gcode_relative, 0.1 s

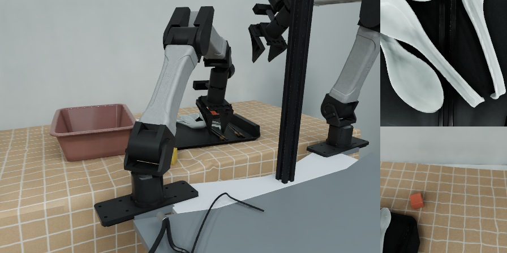R 334 -293 237, 74 2 -67, 1 -100 -2, 74. L 281 -61 20, 24 -2 -97, -17 -99 -2, 45. Camera -502 490 330, 83 -48 -30, -50 -87 0

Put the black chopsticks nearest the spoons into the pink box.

T2 G91 G1 X-0.1 Y0.0 Z0.6 A0.0 B-0.1 C0.0 S46.9
